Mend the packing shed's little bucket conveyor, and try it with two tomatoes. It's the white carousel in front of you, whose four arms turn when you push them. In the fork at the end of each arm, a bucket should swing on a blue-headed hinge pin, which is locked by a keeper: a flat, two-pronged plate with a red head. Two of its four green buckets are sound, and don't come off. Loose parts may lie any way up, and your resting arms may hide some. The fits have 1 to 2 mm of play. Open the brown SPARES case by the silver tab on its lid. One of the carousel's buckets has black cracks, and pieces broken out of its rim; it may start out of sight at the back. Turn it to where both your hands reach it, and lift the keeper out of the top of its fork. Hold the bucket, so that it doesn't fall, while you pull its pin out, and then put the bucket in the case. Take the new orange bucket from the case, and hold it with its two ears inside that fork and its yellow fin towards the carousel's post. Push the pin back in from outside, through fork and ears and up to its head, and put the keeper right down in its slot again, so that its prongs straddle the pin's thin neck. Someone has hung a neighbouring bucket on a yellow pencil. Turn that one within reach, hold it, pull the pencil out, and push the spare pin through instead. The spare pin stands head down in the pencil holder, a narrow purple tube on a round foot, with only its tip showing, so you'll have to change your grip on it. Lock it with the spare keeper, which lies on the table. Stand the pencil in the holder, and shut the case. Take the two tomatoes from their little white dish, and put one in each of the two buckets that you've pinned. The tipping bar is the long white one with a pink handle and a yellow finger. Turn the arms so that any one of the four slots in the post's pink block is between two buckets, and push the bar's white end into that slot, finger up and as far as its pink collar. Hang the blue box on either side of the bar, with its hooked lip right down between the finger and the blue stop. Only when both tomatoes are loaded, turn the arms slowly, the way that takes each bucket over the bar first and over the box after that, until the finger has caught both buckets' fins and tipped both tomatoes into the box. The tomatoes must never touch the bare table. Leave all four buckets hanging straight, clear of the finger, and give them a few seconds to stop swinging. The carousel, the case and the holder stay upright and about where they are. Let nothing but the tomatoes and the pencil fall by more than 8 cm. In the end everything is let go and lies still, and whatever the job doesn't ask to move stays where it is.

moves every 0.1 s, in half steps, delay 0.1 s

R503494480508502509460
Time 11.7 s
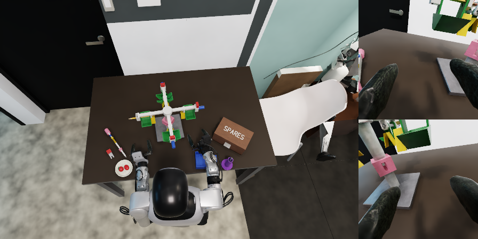C563 R521777371462516591593506537072e540765282 L448776357485507599596477517072e459770264

R506486461515504516460
R518468432523508533460
R527450418529508547460
R551438417516510557472
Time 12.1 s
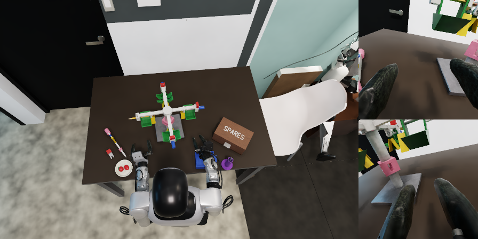C563 R522777362464506593593514535019e539765274 L448776357485507599596477517072e459770264

R568432426499508559490
R582432441477512551500
R586440451458516540500
R580462467451530530500
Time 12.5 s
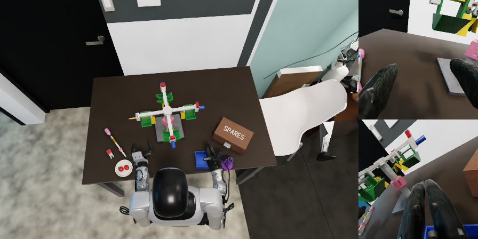C563 R535767350473500596587543524000e540763261 L448776357485507599596477517072e459770264

R570486477447538526500
R557516490445546512500
R551532495441546499500
R538550502441546485500
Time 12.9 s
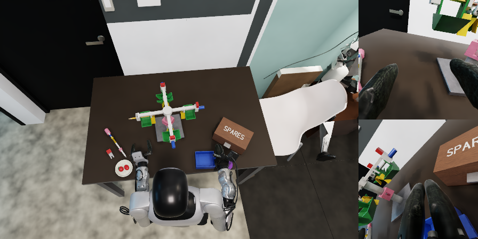C563 R547764348496528596582555488000e545761261 L448776357485507599596477517072e459770264

R531562501440546475500
R524578505441546471500
R521590505441548468500
R524598505444550468500
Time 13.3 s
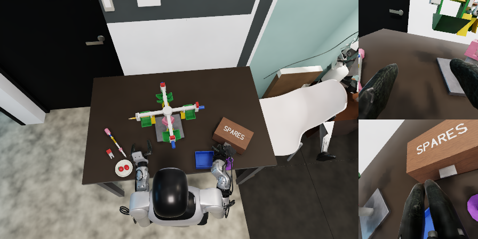C563 R552773350526555580579535450000e544764274 L448776357485507599596477517072e459770264

R523596506447550468500
R521576505458540474500
R517558503468530481500
R511532497483516488500
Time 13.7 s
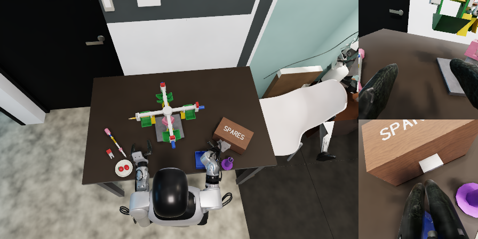C563 R555788352553567552566506425000e536766285 L448776357485507599596477517072e459770264

R504516499492508494500
hold
hold
hold
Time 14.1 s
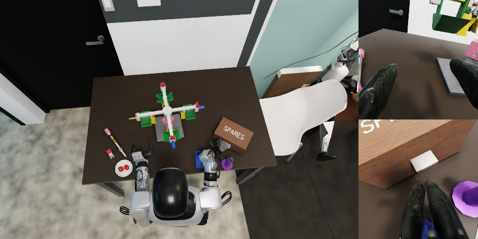C563 R557791351558568545561500421000e535765287 L448776357485507599596477517072e459770264

R497498503
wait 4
R510512507
R522522515
R531528520501498501500
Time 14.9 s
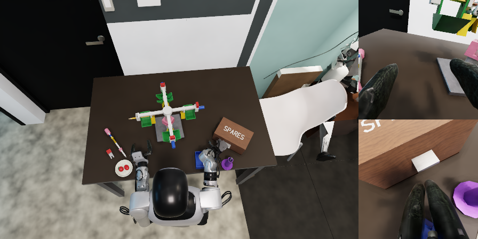C563 R557792352558568545562499421000e535765288 L448776357485507599596477517072e459770264

R535528519
R528502515503500500500
R521476513
R517450512503500497500
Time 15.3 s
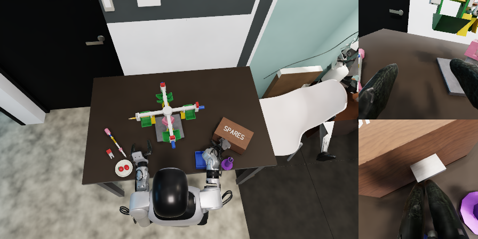C563 R561795355557568546563500422000e538764290 L448776357485507599596477517072e459770264

R515438513504500496500
R518428519507500496500
R521428522507496496500
R522430526506492497500
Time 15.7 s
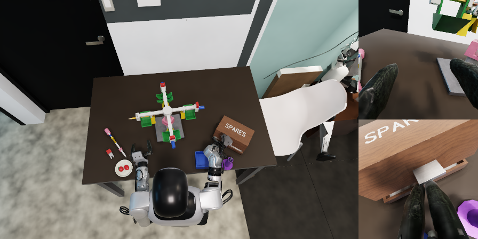C563 R563786358558566547564500423000e539763294 L448776357485507599596477517072e459770264

R525434529504488496500
R526440533503484497500
R528446534503484497500
R529452539504482499500e523470536
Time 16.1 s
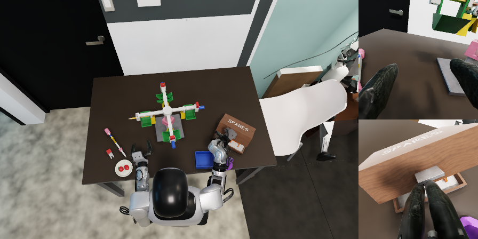C563 R567775363556564553569499428000e543759300 L448776357485507599596477517072e459770264

R530454540504482499500e525466534
R535458544503484497500
R539462546503484497500
R539470549503488497500
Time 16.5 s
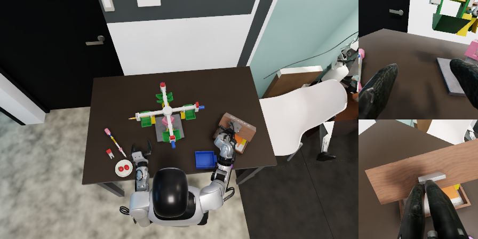C563 R571767371550562561577500437000e548753306 L448776357485507599596477517072e459770264

R539476552503490497500
R539482554
R540486556504500499500
R539492552506502500500
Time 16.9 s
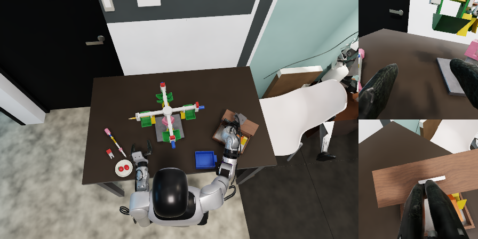C563 R577764380547561564581499441000e553745310 L448776357485507599596477517072e459770264

R537496547506502497500
R528496529
R520494512
R513490502
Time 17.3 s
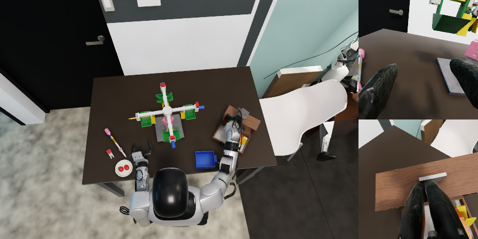C563 R581765387547560564581499441000e553739315 L448776357485507599596477517072e459770264

R508486503
R508486503
R510486502
R507486502
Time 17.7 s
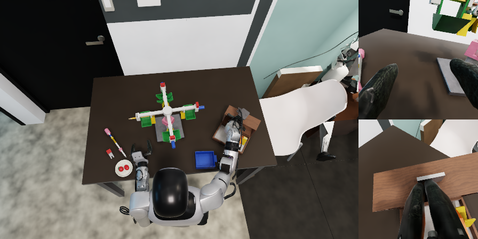C563 R582765387548560564581499441000e553738315 L448776357485507599596477517072e459770264

R503490503
R501492501
R500496500
hold
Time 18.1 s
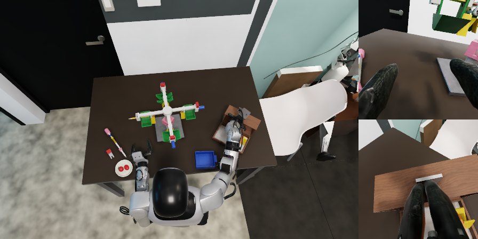C563 R582764387548559565581500441000e553738315 L448776357485507599596477517072e459770264

hold
hold
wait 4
R490492487
R479480473
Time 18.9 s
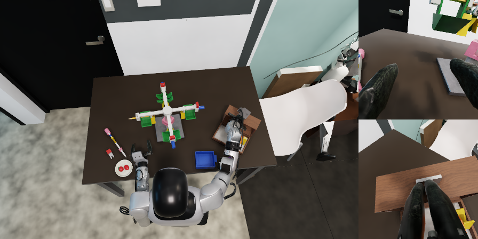C563 R582763387549558565580499440000e553739314 L448776357485507599596477517072e459770264

R464472474501496501500
R452472479501494501500
R427470482507486502500
R406468480510478502500
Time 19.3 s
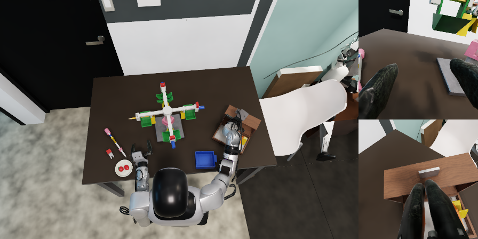C563 R577759382548558566581500442000e552743312 L448776357485507599596477517072e459770264

R379462484517466503500
R366456491521458505500
R356460495518454505500
R354462496514452503500
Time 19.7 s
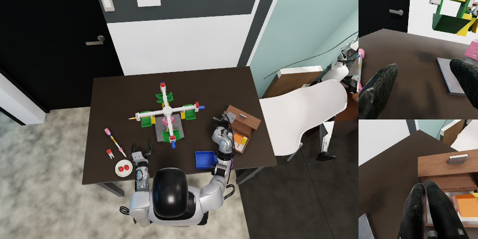C563 R556753380532552579591507459000e546749311 L448776357485507599596477517072e459770264

R350470497504454499500
R349472496500454497500
R346476496496452496500e459482526
R349480493497452494500e470478524
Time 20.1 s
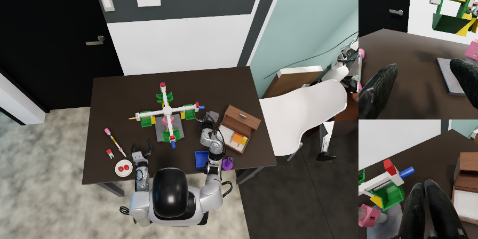C563 R532746380510548587598508484000e538749315 L448776357485507599596477517072e459770264

R343484496494448491500
R342486494492446491500
R343492496486446488500
R346502496480446486500e464432535
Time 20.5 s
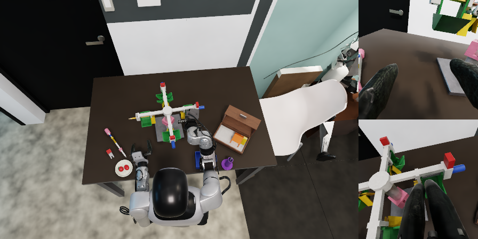C563 R506741379487549586599504513000e532743320 L448776357485507599596477517072e459770264

R353514495479452487500e467432529
R364522495479456490500
R393526495483468494500
R426522499489478494500
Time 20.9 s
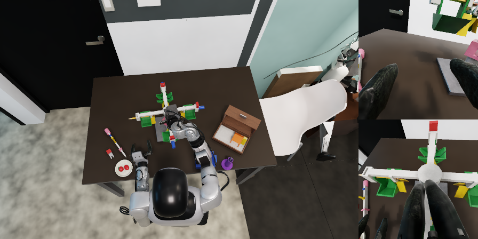C563 R482741378467558574591500541000e526732325 L448776357485507599596477517072e459770264

R460516499493490498500
R480506500497496500500
R490502498
R492498497
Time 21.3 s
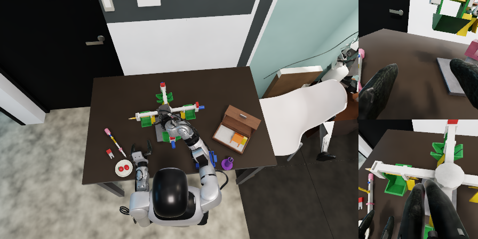C563 R476743378463561570588499547000e523729325 L448776357485507599596477517072e459770264

R492498497
R492498497
R494498500
R497498500
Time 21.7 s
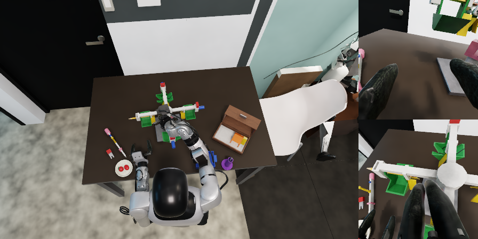C563 R476743378463561570588500547000e523729325 L448776357485507599596477517072e459770264

hold
hold
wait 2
R500518500
R497538500
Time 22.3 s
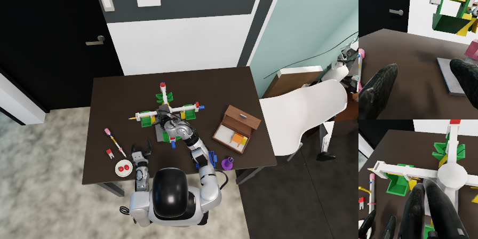C563 R475743378463561570588500547000e523729325 L448776357485507599596477517072e459770264

R501550499
R503548497501500501500
R513530493
R521512490501504501500
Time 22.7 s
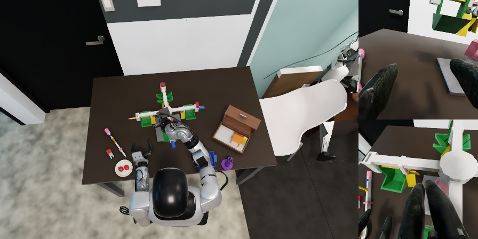C563 R475751377462561569588501547000e524734324 L448776357485507599596477517072e459770264

R528502489501506499500
R533502488
R533502491499506499500
R540504495499508499500
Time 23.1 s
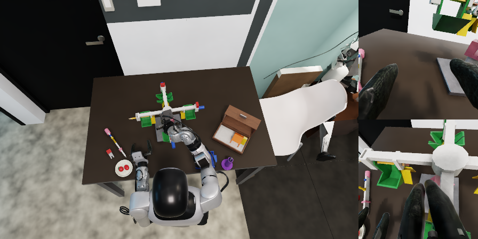C563 R479751375463560571589502546000e526737323 L448776357485507599596477517072e459770264

R545510501497512497500
R548512504499512496500
R548512509497512494500
R548512512497512494500
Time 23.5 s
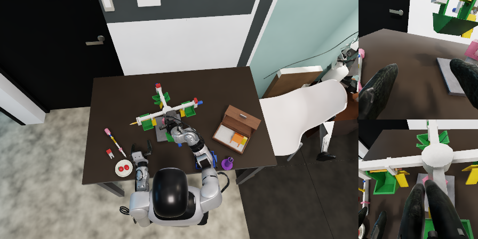C563 R483750375464559572591503542000e528739322 L448776357485507599596477517072e459770264

R549514516497514494500
R549514519499514496500
R548514523499514496500
R546514525497514494500
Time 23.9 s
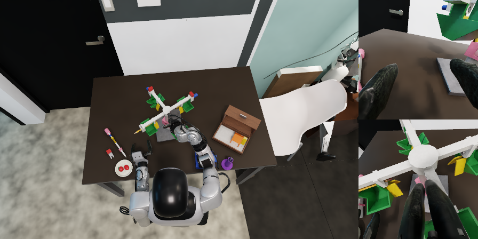C563 R488750377467559573592503539000e531739322 L448776357485507599596477517072e459770264

R546514530497516494500
R550512535499518493500
R547510538500518494500
R543508539500516494500
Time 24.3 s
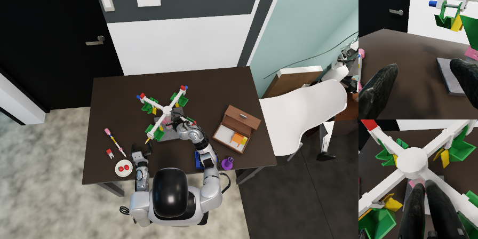C563 R491751380470561574593503536000e532737323 L448776357485507599596477517072e459770264

R536506540500514494500
R533506540500514494500
R529506542501512496500
R526506541501512496500
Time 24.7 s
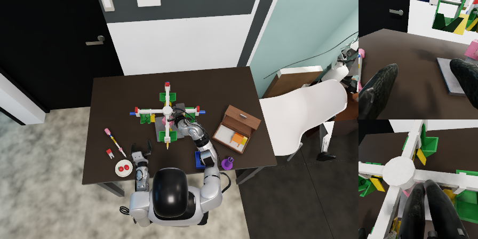C563 R494752386474561574595502532000e532734324 L448776357485507599596477517072e459770264

R518502541503508497500
R509496541503506500500
R504494541504506499500
R501492541504506499500
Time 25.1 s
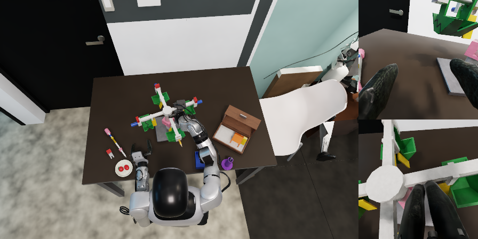C563 R496754391476563574596501529000e531730325 L448776357485507599596477517072e459770264

R495490538506504500500
R491490537
R491486528507500502500
R493482521506498500500
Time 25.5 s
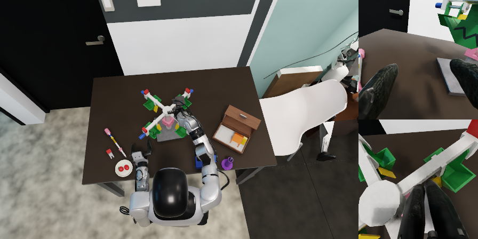C563 R495754396478564574596501527000e527725326 L448776357485507599596477517072e459770264

R501464504
R504450493
R503438483
R503446477
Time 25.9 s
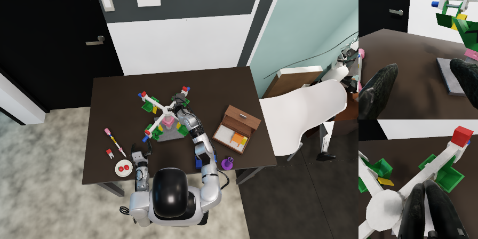C563 R495748397478562576596500528000e526722327 L448776357485507599596477517072e459770264

R505464485
R503482492
R503494497
R503496500
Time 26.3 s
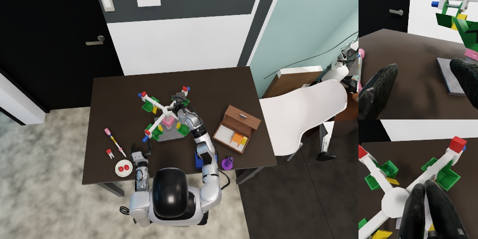C563 R495743395477561575596501529000e528721327 L448776357485507599596477517072e459770264

R506498500
R506498500
hold
hold
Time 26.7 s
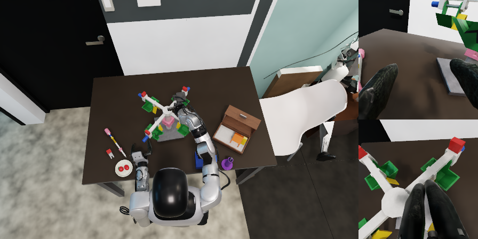C563 R495743395477561576596500529000e528720327 L448776357485507599596477517072e459770264

hold
hold
R521496493496508507540 L502484484506512500473
R543492487491514514540 L503468469510524502473
R578496474488522520540 L505440456520544506484
